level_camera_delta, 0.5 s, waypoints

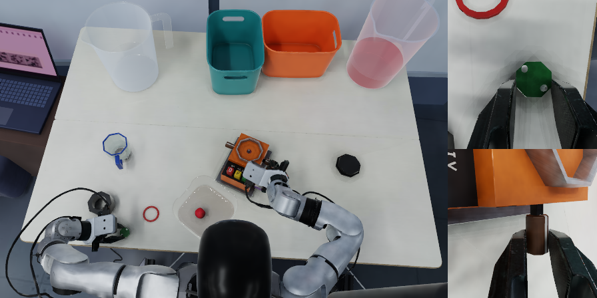R 150 928 366, -3 66 75, 32 -71 63, 16. L -275 977 177, 64 76 10, 15 1 -99, 25. Camera 990, 1 91 41, 100 -1 0

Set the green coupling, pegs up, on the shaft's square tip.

R487497505501498502494 L500500500500500500485
